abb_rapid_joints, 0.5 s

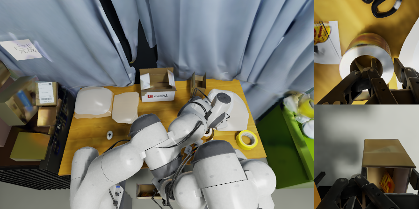R joints 112 18 -13 -172 13 195 -3, 2 -7 -25, 10 9 -99, -100 1 -10, 67. L joints 100 -46 -155 -93 -26 132 76, 358 -283 38, -1 0 -100, 86 -51 -1, 33. Camera -120 28 1127, 51 0 -86, 1 -100 0
T_ROB_R: MoveAbsJ [112.5,18.4,-13.0,-172.2,12.5,194.6,-2.8], vmax, fine, tool0;
T_ROB_R: g_MoveTo 66.5;
T_ROB_L: MoveAbsJ [99.8,-46.0,-154.9,-92.7,-25.7,132.3,75.6], vmax, fine, tool0;
T_ROB_L: g_MoveTo 32.8;

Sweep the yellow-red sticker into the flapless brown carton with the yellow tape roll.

T_ROB_R: g_MoveTo 66.2;
T_ROB_L: MoveAbsJ [99.4,-46.6,-154.8,-91.7,-25.2,131.6,85.8], vmax, fine, tool0;
T_ROB_L: g_MoveTo 33.2;
